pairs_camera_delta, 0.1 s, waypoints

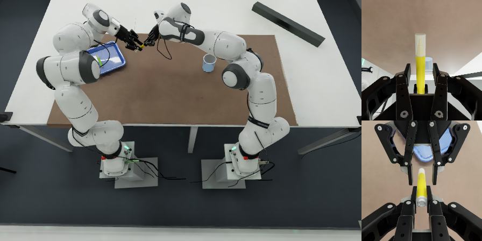R -214 -476 1164, -70 24 67, 8 -91 41, 17. L -253 -467 1196, 70 34 62, 8 -91 41, 42. Camera 1105, 0 -41 -91

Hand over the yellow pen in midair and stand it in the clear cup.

R: position x=+70 y=-10 z=-29 rotation rx=+0.1 ry=-0.1 rz=-0.1 grip=-16 | L: position x=-63 y=-18 z=-22 rotation rx=+1.8 ry=-0.8 rz=+5.8 grip=+1
